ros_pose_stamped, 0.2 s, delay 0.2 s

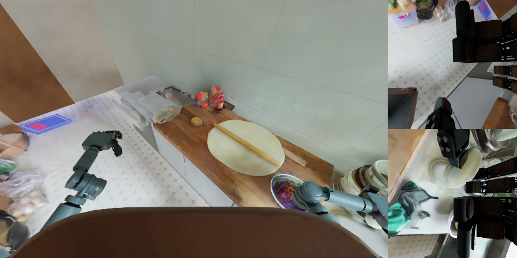R 161 -687 144, -9 -14 -99, 71 68 -17, 17, tips -69 -79 101, -75 -113 112, -46 -109 102, -14 -82 62, 5 -92 53. L 501 428 123, -11 2 -99, 87 49 -9, 110, tips -77 58 117, -102 181 108, -78 194 104, -12 82 61, 8 91 52. Base. Camera 60 2 717, 71 -1 -71, 0 -100 0
right_pose: {position: {x: 0.1614, y: -0.6871, z: 0.1442}, orientation: {x: -0.390, y: -0.917, z: 0.084, w: 0.016}}
right_gripper: {position: 0.0167}
right_thumb: {thumb_x: -0.0689, thumb_y: -0.0791, thumb_z: 0.1013}
right_index: {index_x: -0.0748, index_y: -0.1127, index_z: 0.1118}
right_middle: {middle_x: -0.0464, middle_y: -0.1089, middle_z: 0.1021}
right_ring: {ring_x: -0.0142, ring_y: -0.0819, ring_z: 0.0623}
right_little: {little_x: 0.0054, little_y: -0.0920, little_z: 0.0531}
left_pose: {position: {x: 0.5011, y: 0.4285, z: 0.1232}, orientation: {x: -0.503, y: -0.863, z: 0.020, w: 0.054}}
left_gripper: {position: 0.1105}
left_thumb: {thumb_x: -0.0769, thumb_y: 0.0581, thumb_z: 0.1170}
left_index: {index_x: -0.1021, index_y: 0.1811, index_z: 0.1083}
left_middle: {middle_x: -0.0781, middle_y: 0.1945, middle_z: 0.1041}
left_ring: {ring_x: -0.0120, ring_y: 0.0821, ring_z: 0.0606}
left_little: {little_x: 0.0083, little_y: 0.0912, little_z: 0.0521}
base: {forward: 0.0000, left: 0.0000, turn_left: 0.000}

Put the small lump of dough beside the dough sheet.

right_pose: {position: {x: 0.2207, y: -0.5977, z: 0.1498}, orientation: {x: -0.236, y: -0.971, z: 0.035, w: 0.005}}
right_gripper: {position: 0.0140}
right_thumb: {thumb_x: -0.0693, thumb_y: -0.0792, thumb_z: 0.1014}
right_index: {index_x: -0.0750, index_y: -0.1133, index_z: 0.1121}
right_middle: {middle_x: -0.0462, middle_y: -0.1083, middle_z: 0.1017}
right_ring: {ring_x: -0.0142, ring_y: -0.0821, ring_z: 0.0627}
right_little: {little_x: 0.0054, little_y: -0.0919, little_z: 0.0528}
left_pose: {position: {x: 0.5010, y: 0.4285, z: 0.1231}, orientation: {x: -0.503, y: -0.863, z: 0.021, w: 0.053}}
left_gripper: {position: 0.1119}
left_thumb: {thumb_x: -0.0765, thumb_y: 0.0584, thumb_z: 0.1168}
left_index: {index_x: -0.1021, index_y: 0.1810, index_z: 0.1083}
left_middle: {middle_x: -0.0780, middle_y: 0.1942, middle_z: 0.1043}
left_ring: {ring_x: -0.0121, ring_y: 0.0823, ring_z: 0.0610}
left_little: {little_x: 0.0083, little_y: 0.0915, little_z: 0.0529}
